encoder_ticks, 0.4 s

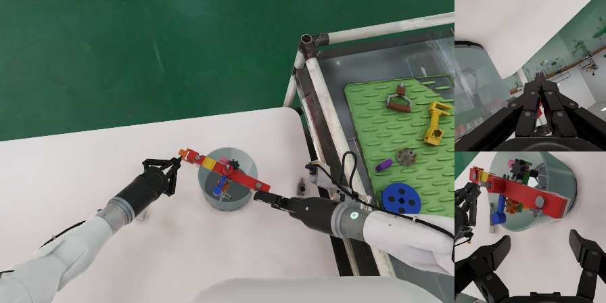R joints 101 -47 -127 77 -3 -14 59, 483 -92 167, 38 58 -72, -10 -75 -66, 70. L joints -69 59 102 -45 -61 22 -76, 613 135 103, 74 -44 -51, 66 61 43, 0. Camera 235 -3 1037, 40 1 -92, 2 -100 0
3198,1517,607,2919,2015,1888,2718,70,1259,2720,3207,1540,1355,2300,1185,0

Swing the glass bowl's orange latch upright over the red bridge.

3198,1517,607,2919,2015,1888,2718,70,1250,2735,3224,1564,1363,2311,1162,0
